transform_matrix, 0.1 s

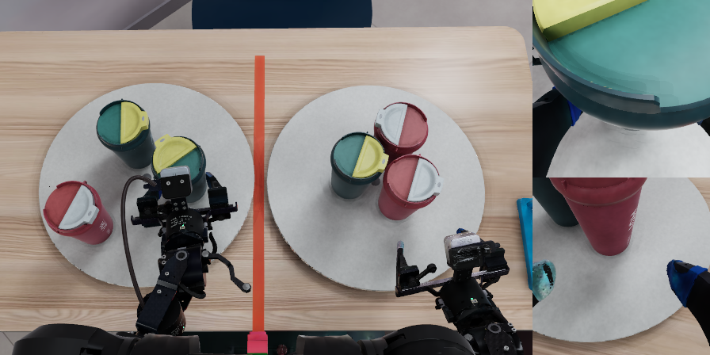R 219 -267 116, 84 19 -50, 21 -98 -1, 90. L 324 130 85, 86 14 -50, 15 -99 -1, 73. Camera 16 -22 964, 34 2 -94, 2 -100 -1
right matrix: 0.492 0.214 0.844 0.219 0.099 -0.977 0.190 -0.267 0.865 -0.010 -0.502 0.116; gripper: 0.090
left matrix: 0.492 0.153 0.857 0.324 0.069 -0.988 0.137 0.130 0.868 -0.008 -0.496 0.085; gripper: 0.073

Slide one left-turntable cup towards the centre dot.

right matrix: 0.493 0.214 0.843 0.219 0.100 -0.977 0.189 -0.267 0.864 -0.009 -0.503 0.115; gripper: 0.091
left matrix: 0.492 0.164 0.855 0.327 0.068 -0.986 0.150 0.143 0.868 -0.016 -0.496 0.086; gripper: 0.058
